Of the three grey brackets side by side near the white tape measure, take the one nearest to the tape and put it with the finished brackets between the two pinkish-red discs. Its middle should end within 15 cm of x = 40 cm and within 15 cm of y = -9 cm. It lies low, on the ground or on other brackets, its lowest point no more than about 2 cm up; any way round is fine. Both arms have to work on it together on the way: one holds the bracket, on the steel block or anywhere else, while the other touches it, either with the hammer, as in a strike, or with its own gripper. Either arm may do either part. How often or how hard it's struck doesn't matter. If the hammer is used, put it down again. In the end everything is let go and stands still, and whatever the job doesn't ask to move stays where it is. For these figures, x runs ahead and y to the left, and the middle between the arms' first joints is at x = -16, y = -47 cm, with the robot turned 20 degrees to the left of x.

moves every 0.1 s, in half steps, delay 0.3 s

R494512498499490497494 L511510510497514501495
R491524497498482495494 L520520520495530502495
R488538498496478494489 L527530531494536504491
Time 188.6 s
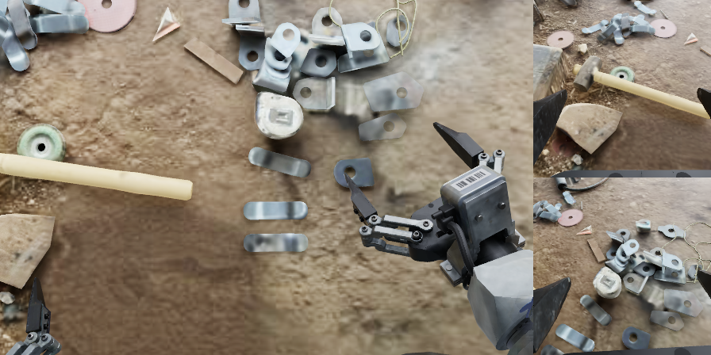C586 R531634270460559570587501550102e608557146 L435634233482558579597499523102e466558091

R485546499496478494493 L533536537494536504494
R484550498496478492489 L540540542495536502491
R480552495496478492493 L538540541495536502494
R480552495496478494489 L538542541493536502491
R482552496494478494493 L537542541494536504494
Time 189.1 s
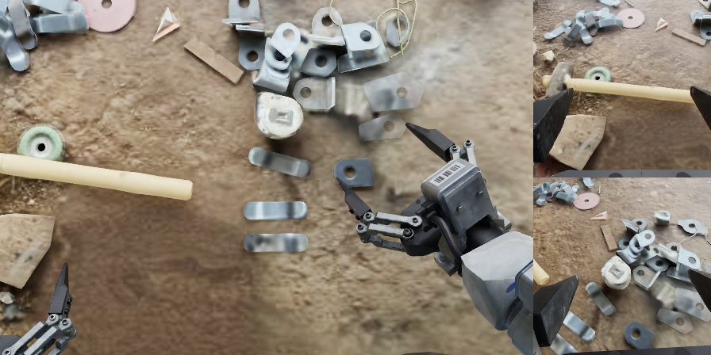C586 R528640269452562562579499562091e613559153 L441639239499561579600502500093e452562095

R484552497496478494489 L537540541494536504491
R484550498496478494493 L539542539494536504493
R484554497496478492489 L536540542494534504491
R484552498496478492493 L538542541495534502494
R484552498496478494489 L537542541493536502491
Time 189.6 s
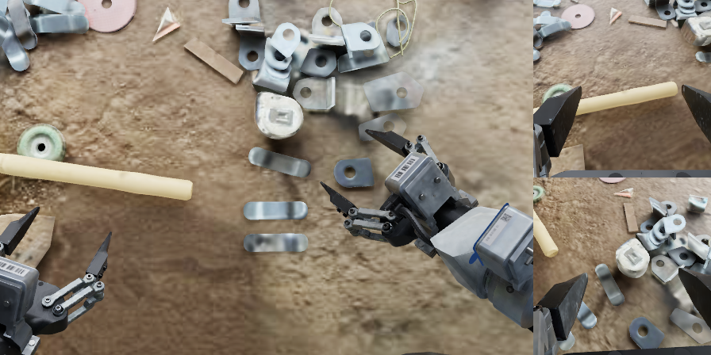C586 R523654268444567548564498577075e617565167 L452650250525566571593503465080e433571111

R485552501496478494493 L535542540492536504494
R487552500496478494489 L533540544494536504491
R487550500496480494493 L535538540495534502494
R493534502498486495495 L520526528497520503500
R493526502498488495493 L513522522497516503494
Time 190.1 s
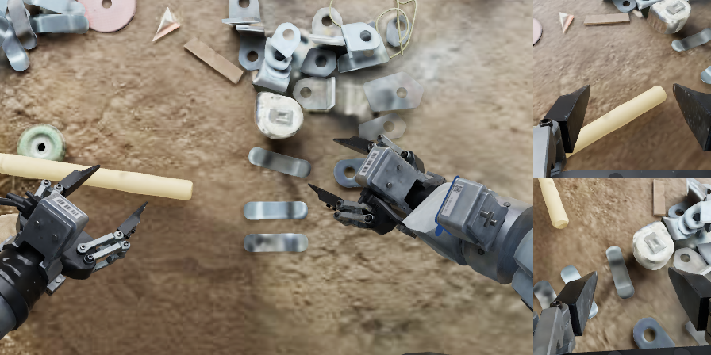C586 R518666267439572534547498588060e618570180 L462660260544570556577502437068e423578131

R494526500497488497494 L519522517497518501494
R494526500499490497500 L518520521497518501500
R497524501499492497500 L514518515497514501500
R496516499499494497500 L509512512499508502500
R497512501499494497493 L508510507497510501495
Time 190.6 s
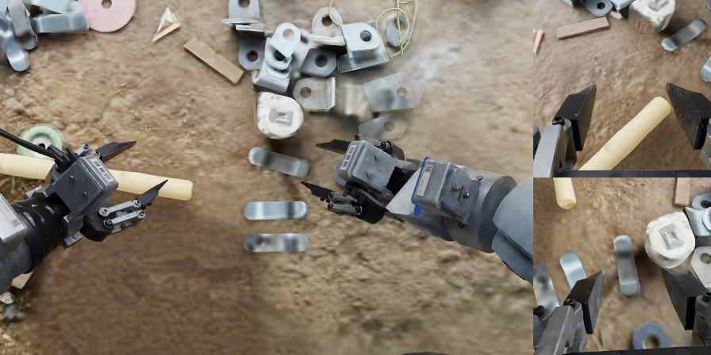C586 R516674268438575525536499593050e616574190 L468666266553572545564502423058e419582147

R497510497499492497493 L511510506497514501495
R500512500499492497495 L508508513499514502500
R498512499499492497500 L507510509497512501500
R497512501499492497500 L507510509497512501500
R497510501499492497500 L506508508497510501500
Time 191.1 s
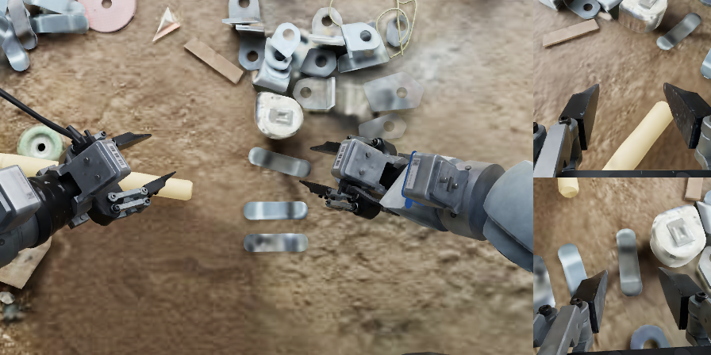C586 R515677267438576520530499595044e615575194 L471669269556573538555501416054e419583155

R500506500 L503504503
hold
hold
hold
hold
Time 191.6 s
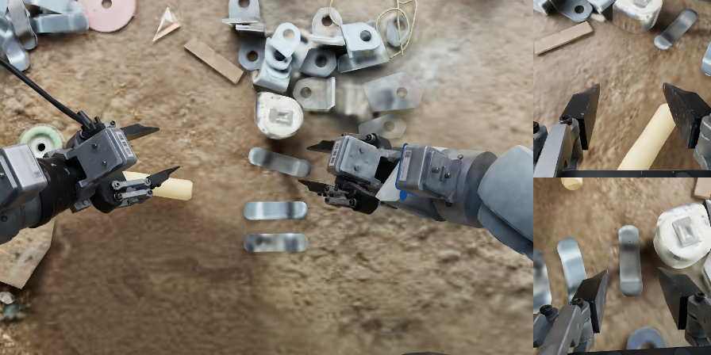C586 R514679268439577516525499597043e614576197 L472670270558574533549500413053e419583161

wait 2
R490522503
R479544505
R482554502
R493552502
R501538503
R499522502
R499510502500502500460
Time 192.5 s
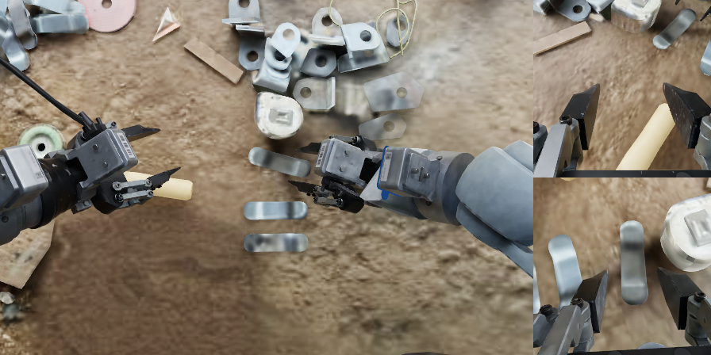C586 R512687268438577516524499597043e609579199 L472670270559574532549500413053e419583161

R497502501499502502460
R497500501499500502469
R499500502500500500477
R499498502500502500477
R499498502500502500477
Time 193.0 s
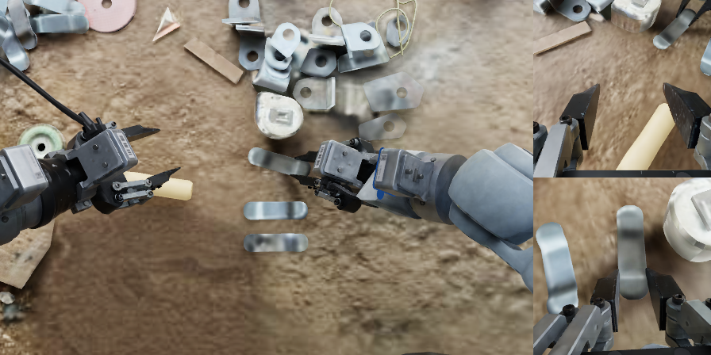C586 R512691268438577516524500597023e607581200 L472670270559574532549500413053e419583161

R498482499
R497464501
R495446502502490501490
R493436502502480501490
R484436509502470501490
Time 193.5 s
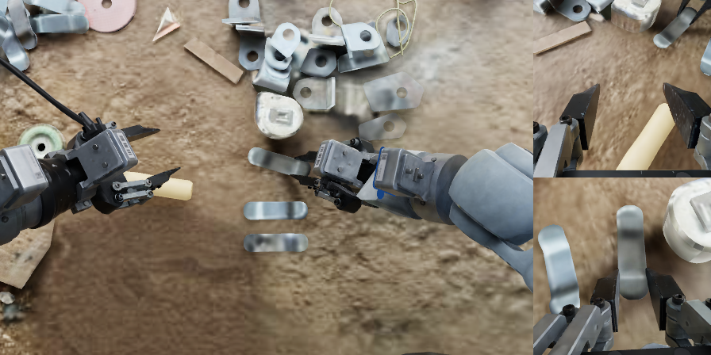C586 R512690268439577516525500597023e608580200 L472670270559574532549500413053e419583161

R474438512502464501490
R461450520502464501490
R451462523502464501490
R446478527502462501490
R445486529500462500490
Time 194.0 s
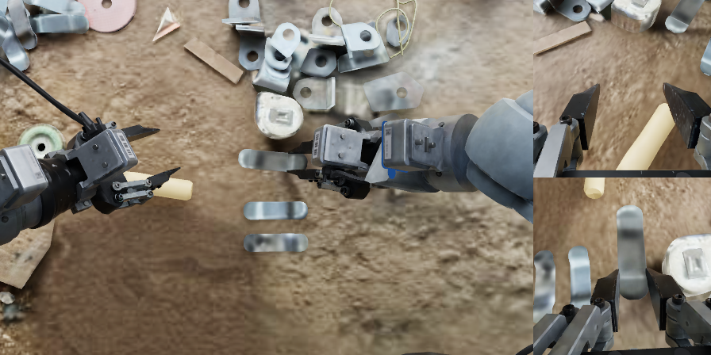C586 R508676269437577502503500600023e612577209 L472670270559574532549500413053e419583161

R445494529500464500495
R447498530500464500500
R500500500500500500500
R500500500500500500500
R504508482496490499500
